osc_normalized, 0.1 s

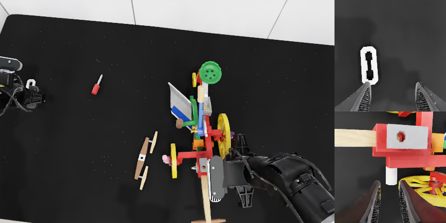R 249 -125 104, 21 30 -93, 95 15 26, 19. L 412 382 54, 48 -5 -88, -5 -100 3, 47. Camera 103 -8 800, 36 3 -93, 9 -100 0

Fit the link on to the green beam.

[0.000, 0.000, 0.000, 0.000, 0.000, 0.000, 0.63, -0.005, 0.020, 0.001, 0.000, 0.006, 0.021, 0.05]
